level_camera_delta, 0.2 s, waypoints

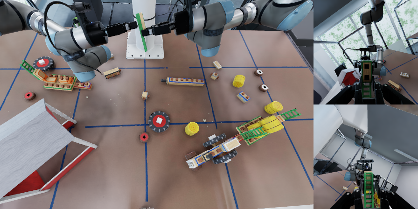R -68 312 467, 97 -18 18, 7 -51 -86, 42. L -29 332 458, -97 17 -18, -7 51 86, 32. Camera 700, 4 90 42, 100 -5 0

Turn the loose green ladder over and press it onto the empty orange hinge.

R520496504500500499494 L500500500500500500490
